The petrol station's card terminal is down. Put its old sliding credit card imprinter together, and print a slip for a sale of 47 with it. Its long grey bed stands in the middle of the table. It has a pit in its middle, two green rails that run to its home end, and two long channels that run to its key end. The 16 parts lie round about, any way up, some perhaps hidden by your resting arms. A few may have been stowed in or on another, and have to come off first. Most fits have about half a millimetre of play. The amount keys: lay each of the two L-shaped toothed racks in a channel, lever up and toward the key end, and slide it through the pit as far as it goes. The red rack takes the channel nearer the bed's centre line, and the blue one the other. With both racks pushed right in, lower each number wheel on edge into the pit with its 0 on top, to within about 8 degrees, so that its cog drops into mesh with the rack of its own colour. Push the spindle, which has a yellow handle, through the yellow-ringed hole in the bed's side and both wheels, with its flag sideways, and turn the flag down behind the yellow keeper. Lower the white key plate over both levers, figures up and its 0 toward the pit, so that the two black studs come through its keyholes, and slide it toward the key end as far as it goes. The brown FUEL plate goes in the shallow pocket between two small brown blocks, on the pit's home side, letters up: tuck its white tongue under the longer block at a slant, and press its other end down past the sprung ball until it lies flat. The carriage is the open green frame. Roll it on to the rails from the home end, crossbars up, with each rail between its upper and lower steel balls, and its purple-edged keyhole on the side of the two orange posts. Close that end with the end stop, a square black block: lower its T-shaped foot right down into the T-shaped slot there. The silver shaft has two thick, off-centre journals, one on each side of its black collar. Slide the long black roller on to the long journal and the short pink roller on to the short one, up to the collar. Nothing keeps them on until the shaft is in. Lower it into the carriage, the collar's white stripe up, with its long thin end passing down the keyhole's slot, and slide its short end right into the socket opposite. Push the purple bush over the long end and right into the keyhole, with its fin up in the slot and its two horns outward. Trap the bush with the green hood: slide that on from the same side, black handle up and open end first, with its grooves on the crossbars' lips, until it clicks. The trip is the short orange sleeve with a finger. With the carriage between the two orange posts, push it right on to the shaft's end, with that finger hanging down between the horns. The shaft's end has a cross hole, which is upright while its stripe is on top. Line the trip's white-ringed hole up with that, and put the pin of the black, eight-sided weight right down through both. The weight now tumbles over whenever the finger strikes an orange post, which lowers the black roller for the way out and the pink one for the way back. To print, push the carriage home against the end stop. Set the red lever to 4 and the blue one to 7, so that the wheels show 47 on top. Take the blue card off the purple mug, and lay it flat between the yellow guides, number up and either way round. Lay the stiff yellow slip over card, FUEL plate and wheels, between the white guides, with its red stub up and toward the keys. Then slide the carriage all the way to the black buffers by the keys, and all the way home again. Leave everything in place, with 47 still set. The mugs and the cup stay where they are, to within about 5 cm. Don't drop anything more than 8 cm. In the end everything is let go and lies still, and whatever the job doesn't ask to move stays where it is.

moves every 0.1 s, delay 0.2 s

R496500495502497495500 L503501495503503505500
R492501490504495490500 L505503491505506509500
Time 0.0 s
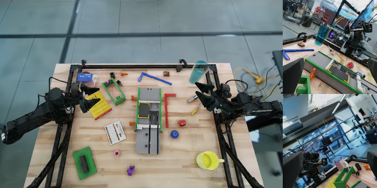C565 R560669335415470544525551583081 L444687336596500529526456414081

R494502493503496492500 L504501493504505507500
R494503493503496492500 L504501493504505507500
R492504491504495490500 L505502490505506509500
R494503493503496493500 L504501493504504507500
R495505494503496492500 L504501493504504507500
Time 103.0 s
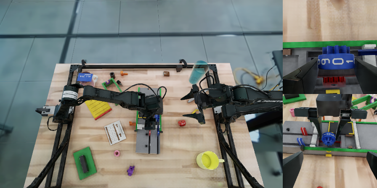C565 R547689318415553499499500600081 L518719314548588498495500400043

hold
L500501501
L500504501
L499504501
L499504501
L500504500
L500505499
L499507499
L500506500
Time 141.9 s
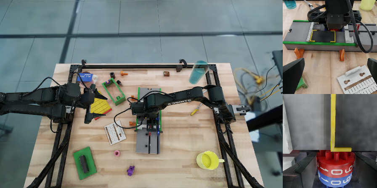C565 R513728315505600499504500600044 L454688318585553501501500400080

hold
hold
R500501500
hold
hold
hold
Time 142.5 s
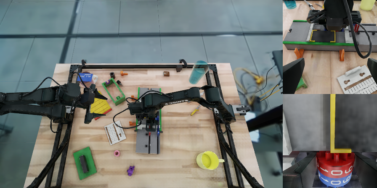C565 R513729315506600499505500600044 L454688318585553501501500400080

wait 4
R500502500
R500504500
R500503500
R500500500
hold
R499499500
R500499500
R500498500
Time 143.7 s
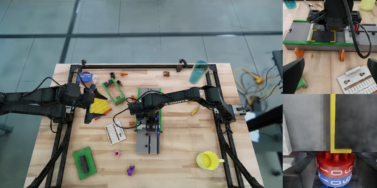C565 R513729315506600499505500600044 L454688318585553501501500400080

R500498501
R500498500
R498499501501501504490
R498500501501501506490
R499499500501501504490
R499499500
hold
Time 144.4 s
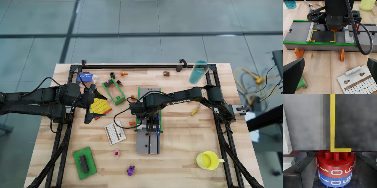C565 R513729315502600500505500600044 L454688318585553501501500400080

R500499500
hold
R501500500
hold
R500500500
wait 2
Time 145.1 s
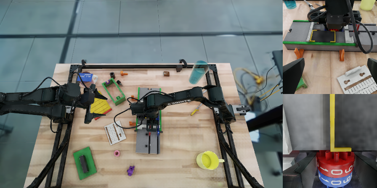C565 R513729315502600500506500600044 L454688318585553501501500400080

hold
hold
R500501500
R500503500
hold
R500500500
hold
hold
hold
R500500500500500500514
R500500500500500500507
R500501500500500500505
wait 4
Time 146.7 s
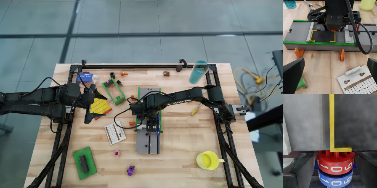C565 R513729315502600500506500600050 L454688318585553501501500400080

R500484500
R501468500
R500469500500500501532
R501478500500500500532
R500490500500500500521
R500496500
hold
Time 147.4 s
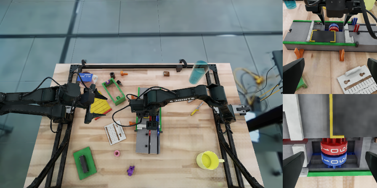C565 R513717315502600500506500600081 L454688318585553501501500400080

hold
hold
R508489500
R515477500
R516472500500500500460
R515473500500500500460
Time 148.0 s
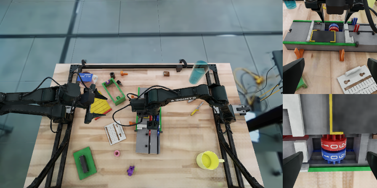C565 R515713315501600500506500600081 L454688318585553501501500400080

R509484500500518500462
R502495500499536500482
R499500500499546500493
R500500500500545501500
R500500500500545501500
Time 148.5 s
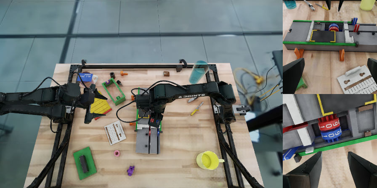C565 R519706316502600500545499590032 L454688318585553501501500400080

R500500500499545500500
R500500500499544500500
R500499500499545501500
R500499500500527501500
R500500500500509500500
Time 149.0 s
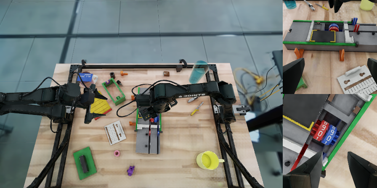C565 R519706316502600501595498532032 L454688318585553501501500400080

hold
hold
hold
hold
R501500500500501500500
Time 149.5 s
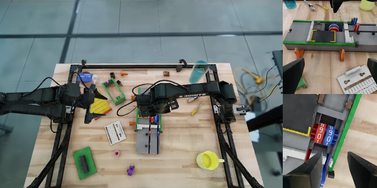C565 R519706316502600501597498525032 L454688318585553501501500400080

R508501501501505499500
R517505503502511498500
R525507505503516498500
R532509506504520497500
R540512507505523497500
R545515507506526497500
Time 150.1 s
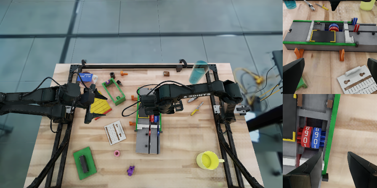C565 R529709317506600504600494505032 L454688318585553501501500400080

R549517508506528497500
R552519509507528498500
R553520509508527498500
R551521509508526499500
R549520508508524499500
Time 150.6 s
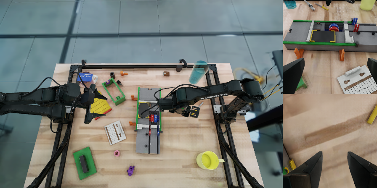C565 R553716321514598512591492458032 L454688318585553501501500400080

R543519506507521500500
R536516506506517500500
R527513505505513500500
R516508503503508500500
R507503501501503500500
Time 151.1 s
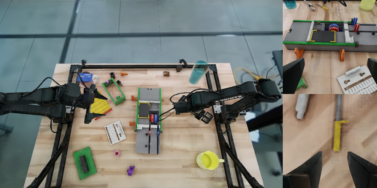C565 R573725324520596519572499430032 L454688318585553501501500400080

hold
hold
hold
hold
R501504502
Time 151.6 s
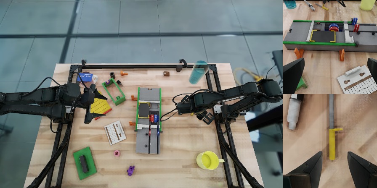C565 R575725324520596519570500428032 L454688318585553501501500400080

R501508503
R501509503
R501508503500499501500
R500507503
R501506502
R501505501
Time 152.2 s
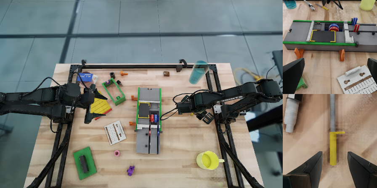C565 R576729325520596519570500429032 L454688318585553501501500400080

R501505501
R501505501
R501505501
R501505501
R501504501
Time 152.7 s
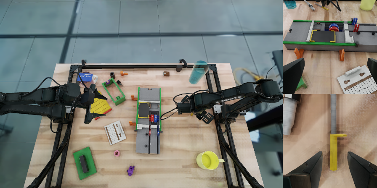C565 R576731326519596519570500429032 L454688318585553501501500400080

R501504501
R501504501
R501504501
R500504501
R501505501
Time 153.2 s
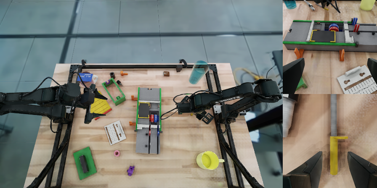C565 R577733326520596519570500429032 L454688318585553501501500400080

R501505501
R501504501
R501503501
R500502500500499500469
R500501500500499500469
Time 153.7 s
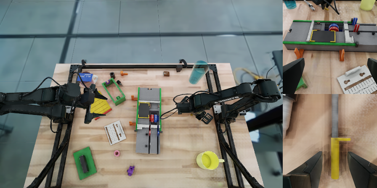C565 R577735327519596519570500429032 L454688318585553501501500400080

R500500500500500500482
R500500500501500500492
R500500500501500500492
R500500500500500500492
hold
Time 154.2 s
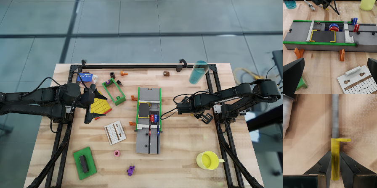C565 R577735327519596520571500430010 L454688318585553501501500400080

hold
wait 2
R501487500
R501473500
R500455500
R500445500
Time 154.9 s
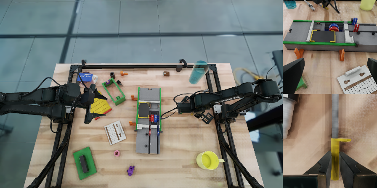C565 R577730327519596519571500430010 L454688318585553501501500400080

R500445500
R501449500
R501471500497481496492
R500490500494462492492
R500500500492452490492
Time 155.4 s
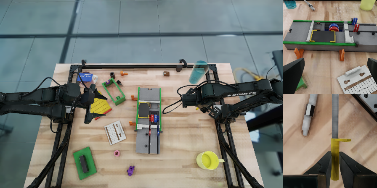C565 R578707327520596519575498434010 L454688318585553501501500400080

R499499501491453491492
R500499501491454490492
R499500500492453490492
R499500499492453491492
R500500500492453491492
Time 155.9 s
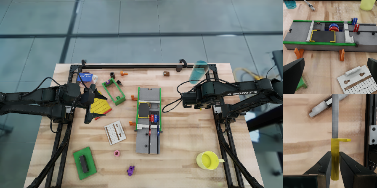C565 R577707327519596519597478514010 L454688318585553501501500400080

R500500501492453491492
R500499500491453491492
R500499500495472494492
R499500500498491498492
hold
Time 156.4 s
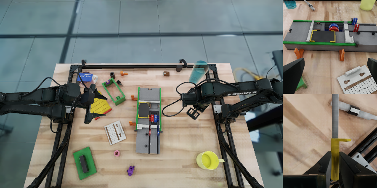C565 R577707327519596519555474579010 L454688318585553501501500400080

hold
hold
hold
R499501499499499500492
R496506496494498501492
R493512491488496501492
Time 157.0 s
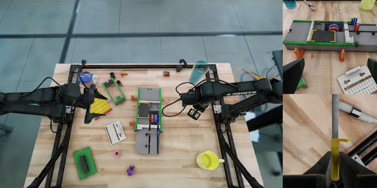C565 R577707327519596519558473577010 L454688318585553501501500400080

R490517486482494503492
R486520483478492505492
R482521482476490508492
R479519482475488512492
R477516483475488516492
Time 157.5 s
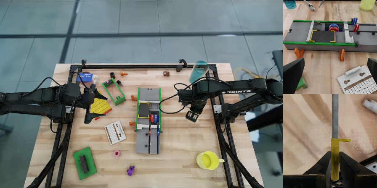C565 R571715320512599490550503587010 L454688318585553501501500400080

R476512485476488519492
R476508489478489522492
R477505492481490523492
R480502495485491522492
R484500497489493520492
